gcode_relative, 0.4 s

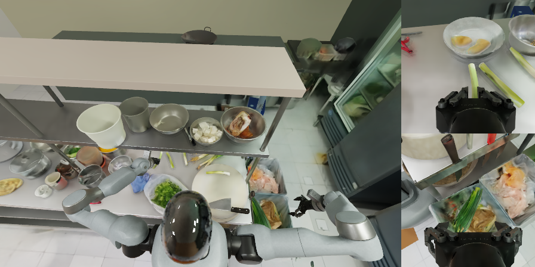R 269 -585 97, 20 32 -93, 84 -55 -1, 100. L 584 313 62, 63 -11 -76, -18 -98 0, 19. Camera -116 -41 1249, 63 3 -77, 5 -100 0

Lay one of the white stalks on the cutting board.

T1 G91 G1 X0.0 Y0.0 Z0.0 A0.0 B0.0 C0.0 S101.1
T2 G91 G1 X-0.8 Y0.1 Z-0.6 A0.0 B0.0 C0.0 S12.1
